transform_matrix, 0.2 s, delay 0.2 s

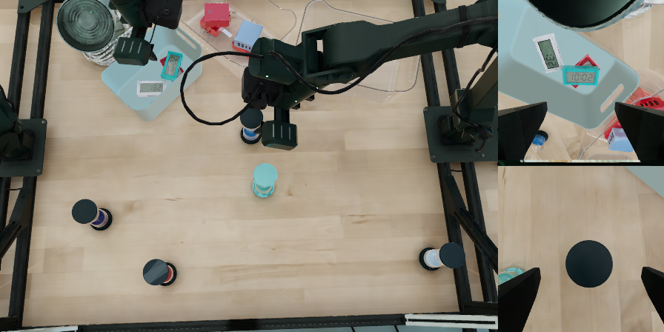R 18 -43 137, 3 47 -88, 100 -4 1, 79. L 179 154 133, -4 -20 -98, 97 -23 1, 76. Camera -308 -4 909, 27 -2 -96, -4 -100 1
right matrix: 0.035 0.999 0.025 0.018 0.881 -0.042 0.471 -0.043 0.472 0.006 -0.882 0.137; gripper: 0.079
left matrix: 0.227 0.973 -0.042 0.179 0.951 -0.231 -0.205 0.154 -0.209 0.006 -0.978 0.133; gripper: 0.076

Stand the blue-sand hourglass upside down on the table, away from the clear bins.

right matrix: 0.031 0.999 0.025 0.018 0.880 -0.039 0.473 -0.041 0.474 0.008 -0.881 0.133
left matrix: 0.231 0.972 -0.044 0.179 0.950 -0.235 -0.207 0.154 -0.211 0.006 -0.977 0.140
